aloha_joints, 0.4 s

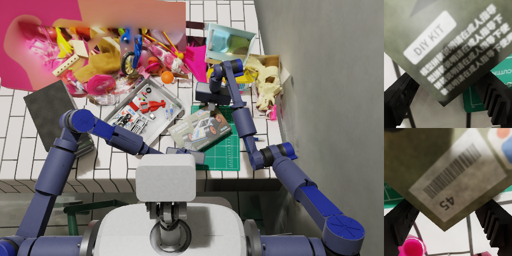R joints -19 101 80 -50 0 97 -155, 580 -138 29, -7 1 -100, 17 99 0, 45. L joints -32 107 37 -93 -78 54 -107, 347 -28 28, 19 -4 -98, -16 -99 0, 45. Camera 78 -44 1317, 29 0 -96, 0 -100 0
[-0.556, 1.868, 0.650, -1.615, -1.364, 0.945, -1.863, 0.54, -0.338, 1.771, 1.390, -0.877, 0.004, 1.699, -2.701, 0.55]

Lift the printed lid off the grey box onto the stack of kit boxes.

[-0.552, 1.868, 0.650, -1.616, -1.365, 0.945, -1.863, 0.37, -0.335, 1.771, 1.391, -0.878, 0.002, 1.699, -2.701, 0.38]
